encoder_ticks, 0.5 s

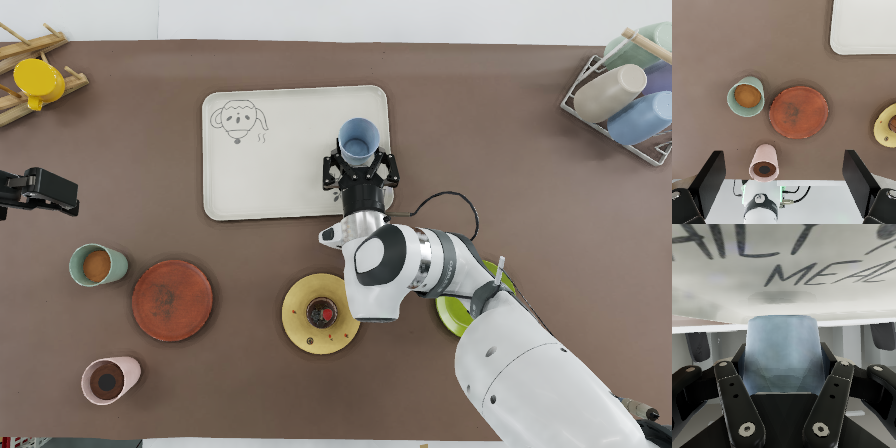R joints 30 36 2 -103 -134 141 -27, 703 -46 53, 95 6 -31, -5 100 5, 68. L joints -6 0 -2 -94 -3 87 -7, 525 361 327, -12 -4 -99, 4 -100 3, 88. Camera 443 -1 862, 12 -1 -99, 0 -100 1
2387,2454,2070,872,523,3647,1744,68,1978,2044,2021,981,2019,3042,1966,88

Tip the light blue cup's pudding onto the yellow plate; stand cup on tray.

2387,2491,2069,905,493,3647,1745,28,1978,2044,2021,981,2019,3042,1966,88
